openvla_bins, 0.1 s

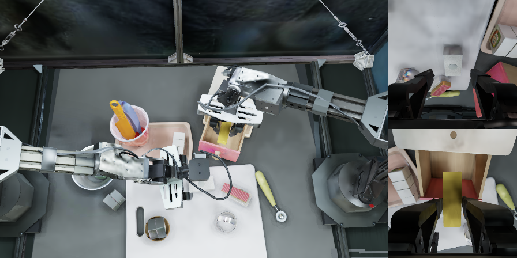R 79 7 903, -4 45 89, 97 25 -8, 24. L -15 142 931, 47 26 84, -9 -94 34, 55. Camera 995, 1 -35 -94

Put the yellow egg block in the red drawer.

128 128 129 127 130 130 27 130 128 129 128 127 127 235
